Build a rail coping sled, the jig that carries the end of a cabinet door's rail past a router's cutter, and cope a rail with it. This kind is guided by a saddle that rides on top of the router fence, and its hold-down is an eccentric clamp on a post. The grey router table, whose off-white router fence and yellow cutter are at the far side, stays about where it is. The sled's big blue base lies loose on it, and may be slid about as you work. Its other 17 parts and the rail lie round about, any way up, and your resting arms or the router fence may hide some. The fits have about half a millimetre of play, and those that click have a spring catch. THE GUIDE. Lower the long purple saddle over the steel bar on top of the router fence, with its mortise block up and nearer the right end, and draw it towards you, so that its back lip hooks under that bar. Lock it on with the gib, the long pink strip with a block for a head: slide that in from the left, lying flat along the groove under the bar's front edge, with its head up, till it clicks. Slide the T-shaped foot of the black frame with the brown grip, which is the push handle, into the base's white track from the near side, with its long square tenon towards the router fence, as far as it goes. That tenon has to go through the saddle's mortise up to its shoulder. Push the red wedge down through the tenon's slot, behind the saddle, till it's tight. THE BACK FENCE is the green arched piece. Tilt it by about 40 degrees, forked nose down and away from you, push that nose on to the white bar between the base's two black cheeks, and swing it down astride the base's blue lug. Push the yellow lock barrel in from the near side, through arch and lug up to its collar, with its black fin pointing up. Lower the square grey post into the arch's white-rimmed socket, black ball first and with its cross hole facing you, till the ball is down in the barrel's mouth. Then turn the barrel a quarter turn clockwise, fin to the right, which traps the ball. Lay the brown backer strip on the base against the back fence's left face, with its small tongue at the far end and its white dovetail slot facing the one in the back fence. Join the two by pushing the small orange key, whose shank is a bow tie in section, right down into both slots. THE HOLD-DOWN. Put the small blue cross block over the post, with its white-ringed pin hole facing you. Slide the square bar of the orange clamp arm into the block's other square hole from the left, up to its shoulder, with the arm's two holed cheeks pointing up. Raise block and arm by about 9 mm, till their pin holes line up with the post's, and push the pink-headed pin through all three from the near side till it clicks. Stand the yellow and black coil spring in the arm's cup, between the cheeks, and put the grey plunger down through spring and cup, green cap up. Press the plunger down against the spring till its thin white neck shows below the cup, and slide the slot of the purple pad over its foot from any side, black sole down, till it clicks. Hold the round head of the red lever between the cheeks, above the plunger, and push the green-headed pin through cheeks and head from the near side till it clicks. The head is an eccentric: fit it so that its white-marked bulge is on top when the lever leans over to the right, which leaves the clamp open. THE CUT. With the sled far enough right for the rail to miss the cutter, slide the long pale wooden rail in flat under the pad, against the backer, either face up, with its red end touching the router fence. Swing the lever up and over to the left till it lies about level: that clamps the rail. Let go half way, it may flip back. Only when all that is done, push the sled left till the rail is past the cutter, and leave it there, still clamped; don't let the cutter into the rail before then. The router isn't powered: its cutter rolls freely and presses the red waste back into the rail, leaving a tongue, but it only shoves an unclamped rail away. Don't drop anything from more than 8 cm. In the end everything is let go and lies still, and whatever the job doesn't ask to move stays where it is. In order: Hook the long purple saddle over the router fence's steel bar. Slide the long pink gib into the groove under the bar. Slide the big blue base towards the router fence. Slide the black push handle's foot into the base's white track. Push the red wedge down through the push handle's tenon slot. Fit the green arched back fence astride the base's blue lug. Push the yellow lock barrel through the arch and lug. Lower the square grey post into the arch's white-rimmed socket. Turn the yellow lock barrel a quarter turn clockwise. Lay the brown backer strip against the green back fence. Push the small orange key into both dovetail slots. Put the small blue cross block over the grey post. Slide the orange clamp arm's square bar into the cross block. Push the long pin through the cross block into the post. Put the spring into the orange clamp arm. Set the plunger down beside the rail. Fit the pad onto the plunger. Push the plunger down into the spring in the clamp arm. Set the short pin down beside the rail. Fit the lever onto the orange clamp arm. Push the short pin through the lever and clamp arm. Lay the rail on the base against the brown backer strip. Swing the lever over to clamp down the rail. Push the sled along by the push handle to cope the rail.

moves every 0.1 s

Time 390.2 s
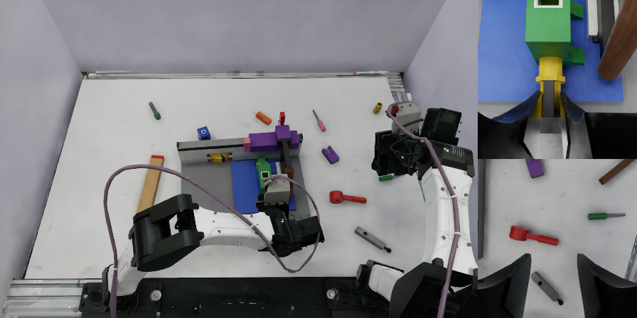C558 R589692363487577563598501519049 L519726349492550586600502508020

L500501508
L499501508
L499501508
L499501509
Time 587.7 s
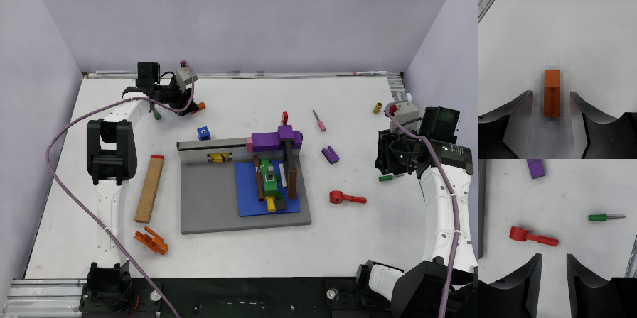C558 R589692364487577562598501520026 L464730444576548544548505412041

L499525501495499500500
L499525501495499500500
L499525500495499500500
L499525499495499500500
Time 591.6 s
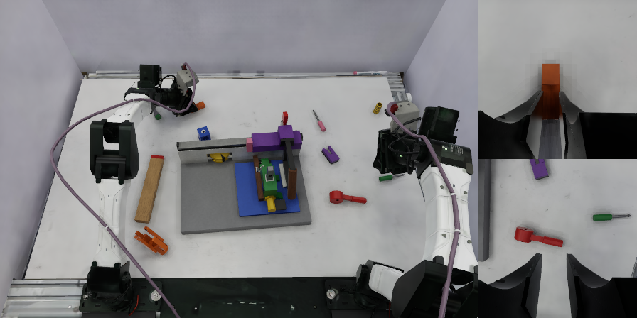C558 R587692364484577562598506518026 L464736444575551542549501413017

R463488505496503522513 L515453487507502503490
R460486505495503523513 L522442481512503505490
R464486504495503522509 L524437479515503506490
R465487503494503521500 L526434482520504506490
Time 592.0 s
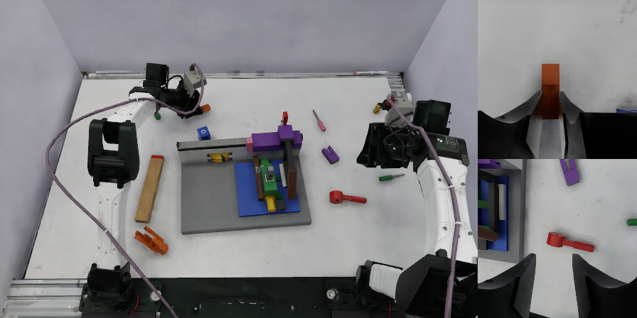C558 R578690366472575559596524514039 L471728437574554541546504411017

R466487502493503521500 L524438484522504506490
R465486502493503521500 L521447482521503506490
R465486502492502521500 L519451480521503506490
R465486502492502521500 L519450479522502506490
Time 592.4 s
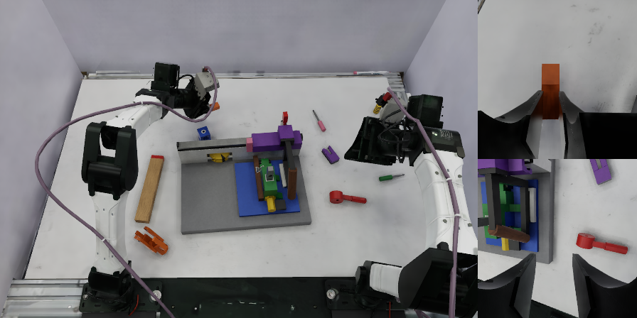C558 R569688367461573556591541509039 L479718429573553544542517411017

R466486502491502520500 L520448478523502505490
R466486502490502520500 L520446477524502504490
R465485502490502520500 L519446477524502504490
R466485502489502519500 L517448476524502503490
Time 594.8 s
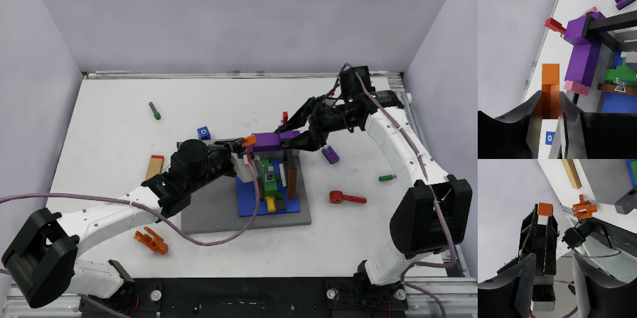C558 R524677372418555516542577452039 L504684372575519563531573440017

R484489500492499507500 L495481489510497495490
R484488500493498507500 L495480490510498494490
R486489500495498506500 L494482492509498494490
R486491501497498505500 L494484494509498495490
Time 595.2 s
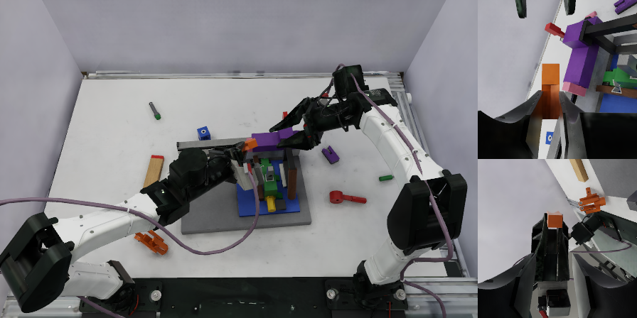C558 R521676372416553513540575447039 L504683369576516563532575442017

R488494500498498504500 L494484496508497495490
R487495500499498504500 L495485495508498495490
R489496500499498504500 L494485496507498495490
R490497501499499503500 L494485498507498496490
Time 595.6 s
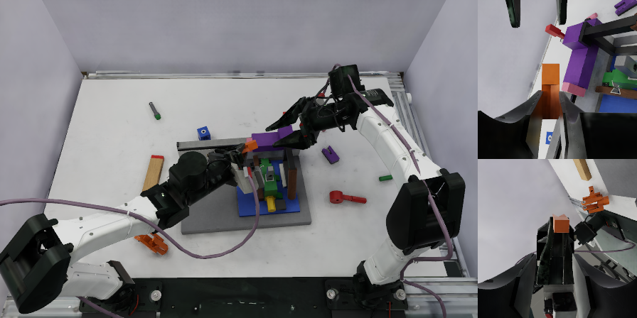C558 R519676372416552512539576447039 L504683368576515564533576443017

R490499500499499503500 L494484499507498496490
R491500499499499503500 L494485499506498496490
R493501499498498502500 L495485499506498496490
R495502498498499502500 L495485499506498496490
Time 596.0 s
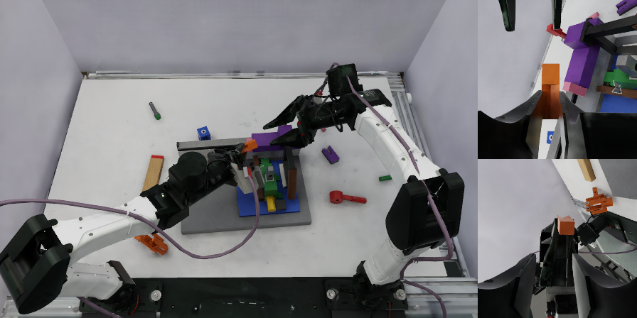C558 R518675373415551513538577448039 L504682368575515564533576444017

R496503497497499502500 L495486499506499496490
R496502497497498502500 L495486499506499496490
R497503496497498501500 L495486499506499496490
R497503496497498501500 L495485499506499496490
R497503496497498501500 L495485499506498496490
R497503496497498501500 L494486499506498496490
R497503496497498501500 L494486499506499496490
R497503496497498501500 L495485499506499496490
R497503496497498501500 L495486499506499496490
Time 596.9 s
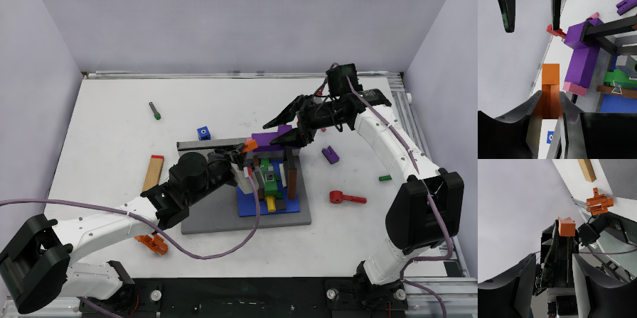C558 R517675373415551513538577448039 L504682368575514564533576444017

R497502496497498501500 L495486499506499496490
R497501496498498501500 L494486499506499496490
R498500496 L494486499506498496490
R499499497 L495486499506499496490
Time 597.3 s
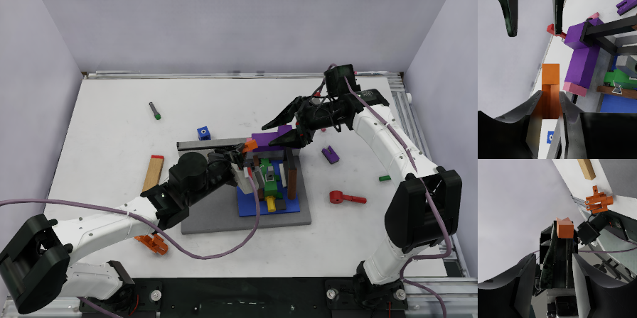C558 R517676373415551512538576447039 L504682368575514564533576444017

R499499497 L495486499506499496490
R500499497 L495486499506499496490
R500499497 L495486499506499496490
R500499497 L494486499506498496490
R500499497 L494486499506498496490
R500499497 L494486499506498496490
R500499498 L495486499506499496490
L495486499506499496490
L496487499505499496490
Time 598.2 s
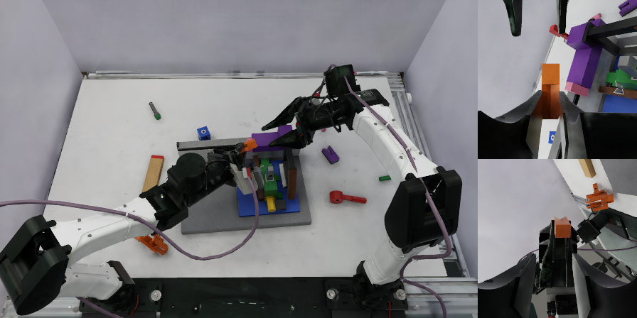C558 R517675372414550511538576447039 L504681367575513565534577445017

L496489500504499497490
L496491500504499497490
L496491500504499497490
L497491500504499497490
L497491500504499497490
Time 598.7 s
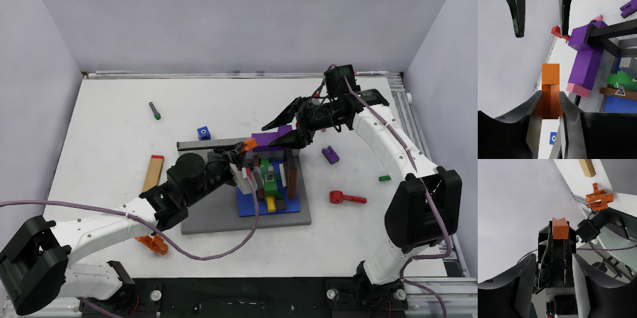C558 R517675372414550510538576447039 L504681367575512565535577446017

L496491500503499497490
L496492500503499498490
L496492500503499498490
L497492499503499498490
L497492499503499498490
L496492500503499498490
L496492500503499498490
L496492499503499498490
L497492499503499498490
L497492499503499498490
L497493500503499498490
L497493500503499498490
L497493500503499498490
L497493500503499498490
L497493500503499498490
L497493500503499498490
L497493499503500498490
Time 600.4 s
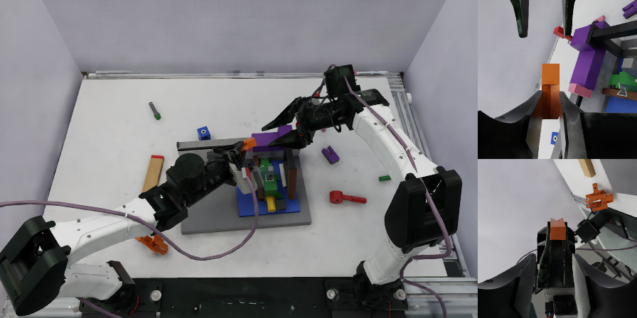C558 R517675372414550510538576447039 L503680367575511565535577447017

L497494499502500498490
L499496500
L500498500
hold
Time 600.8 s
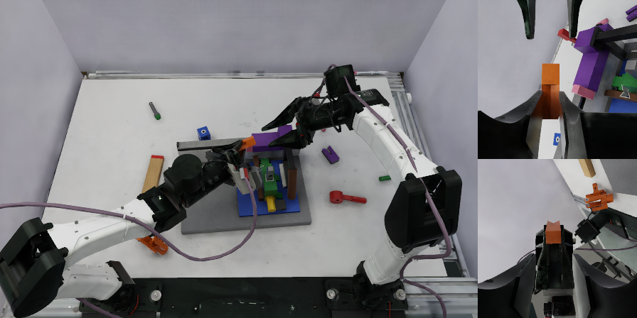C558 R517675372414550510538576447039 L503679367575508566537577448017

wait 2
R494504502499500501500
R489507504498500502500
R489507504
R487510505
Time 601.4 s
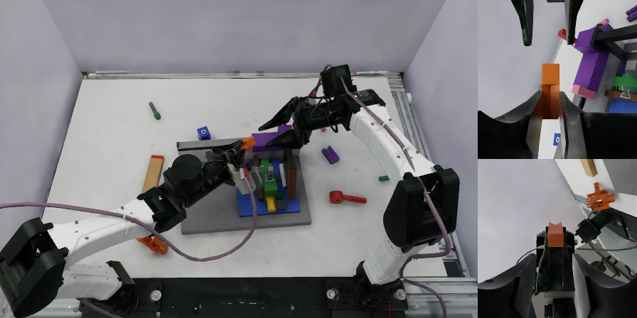C558 R514676372414549510538576448039 L503679367575508566537577448017

R489512505
R489512504
R489514503
R490516503497501500500
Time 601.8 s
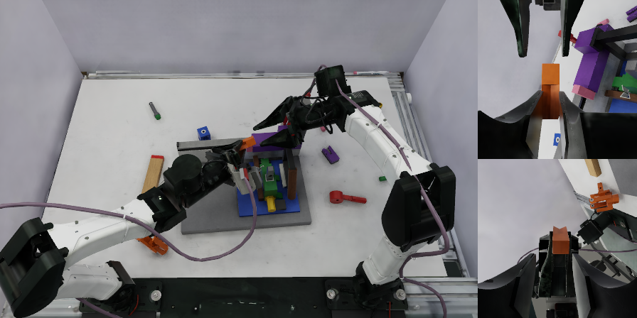C558 R511676373413548509537577449039 L503679367575508566537577448017

R491517504497501500500
R493517504497502499500
R494516504497502499500
R496514503497502499500
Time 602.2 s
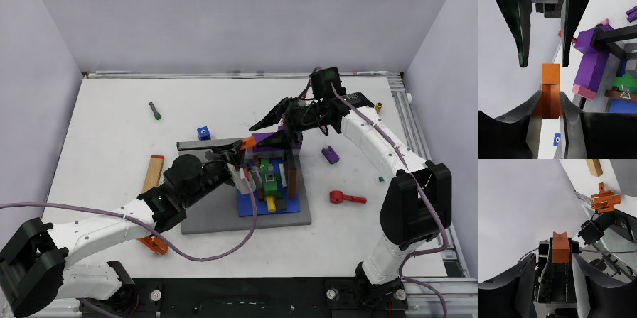C558 R509677373412547508537577449039 L503679367575508566537577448017

R497513503498502499500
R499513503497502498500
R499513502497502498500
R499513502497502498500
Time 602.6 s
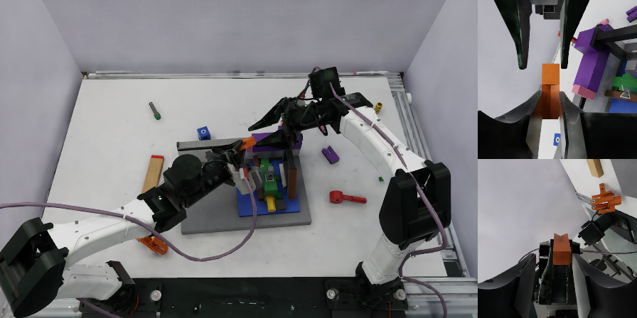C558 R509677374412547508537578449039 L503679367575508566537577448017

R499513502497502498500
R499512501497502498500
R500512502497503498500
R500512502497502498500
R500512502498502498500
R500512502498502498500
R500512502498502498500
R500512502498502498500
R500512502498502498500
R500512502498503498500
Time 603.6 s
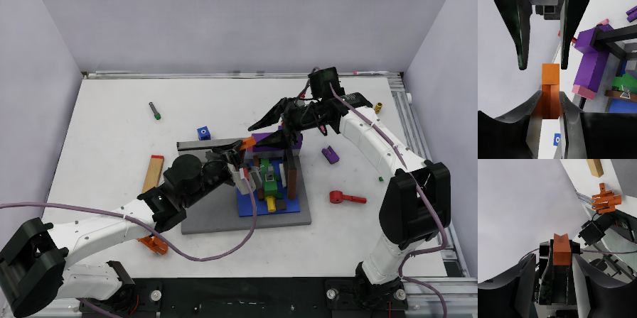C558 R509677373412547508537577448039 L503679367575508566537577448017

R500512502498502498500
R500511502498502498500
R500509502498502498500
R500509502498502498500
R500509502499502498500
R500509502499502498500
R500509502498502498500
R500509502498502498500
R500509502498502498500
R500509502498502498500
R500509502499502498500
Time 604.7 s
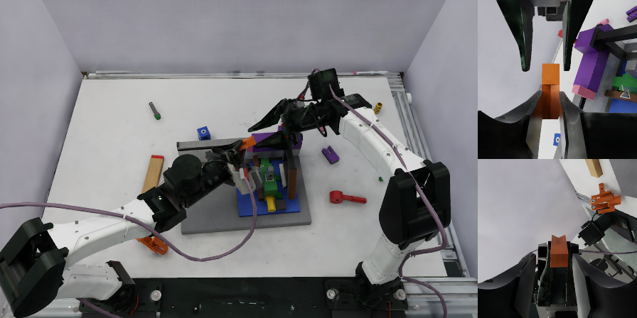C558 R509678373412547508537577448039 L503679367575508566537577448017

R500508502
R500507502
R500504502
R500504502
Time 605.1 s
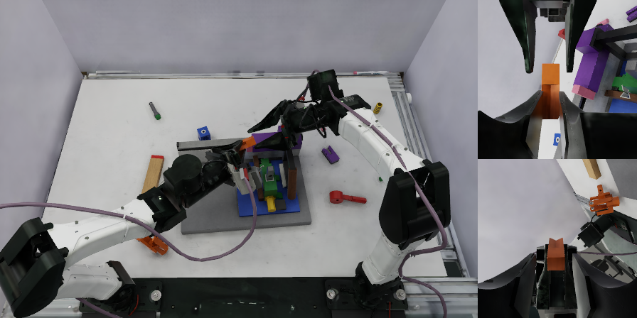C558 R509679374413548509537576447039 L503679367575508566537577448017

R500504501
R500504501
R500504501
R500504501
R500503501
R500503501
R500502501
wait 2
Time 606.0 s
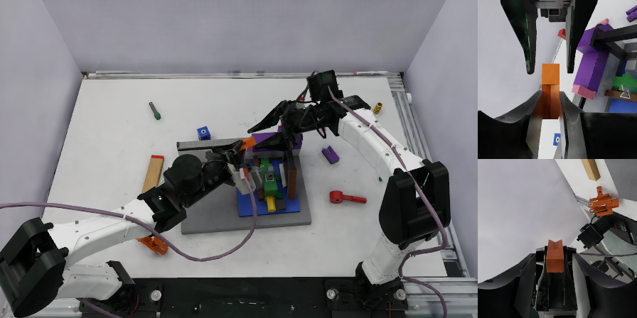C558 R508680374413549509537576447039 L503679367575508566537577448017

R500501500499500500460
R500501500499500500460
R500501500499500500474
R500500500500500500483
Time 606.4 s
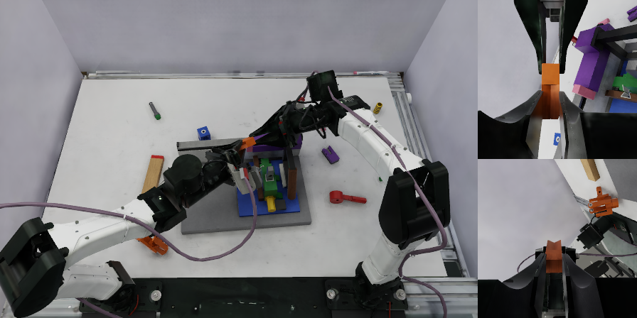C558 R508680374413549509537576446017 L503679367575508566537577449017

R500500500500500500483
R500500500500500500483
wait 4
L500500500500500500514
L500500500500500500514
L500500500500500500513
hold
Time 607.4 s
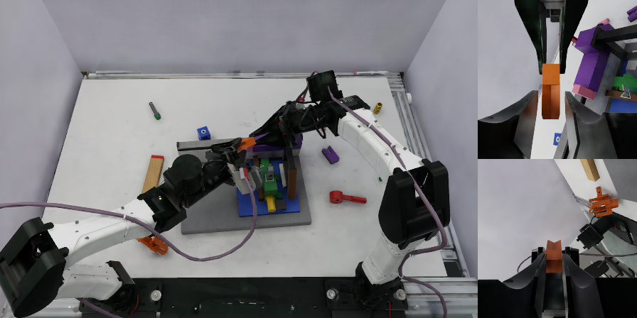C558 R508680374413549509537576446017 L503679367575508566537577448030

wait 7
L493499493
L486498487
L476497479
L469493474
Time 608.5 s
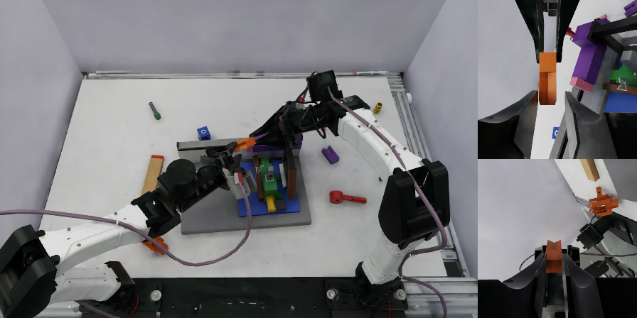C558 R508680374413549509537576446017 L499679364575508566537577449030

L466494480497497501500
L465501487493494503500
R501502501502500497490 L462512495486489505500
R501503501504500494490 L456520500481485506500
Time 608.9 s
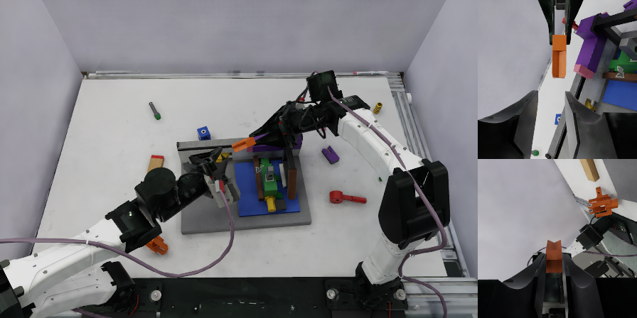C558 R508681374414550509537576446017 L490676358573510567539575447030

R503507503507500489490 L450521504478481505500
R504509503510499485490 L447515505478480503500
R505509506514498481490 L448509504479479501500
R506508508517497479490 L448508502479479500500
